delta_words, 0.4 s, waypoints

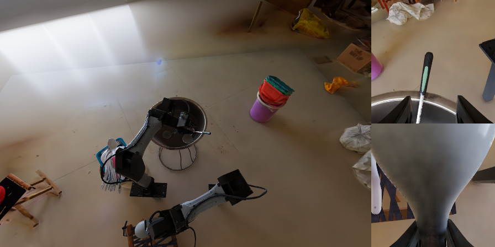R -115 901 -31, -39 91 -12, -22 3 97, 23. L 41 703 398, 91 39 -14, -23 19 -95, 39. Camera 1352, 0 85 52, 100 0 0

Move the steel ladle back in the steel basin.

R left 41 down 69 near 50 tipaway 2 ccw 4 tipright 9 close 23 L right 7 down 11 away 7 tipaway 3 cw 3 tipleft 7 open 1
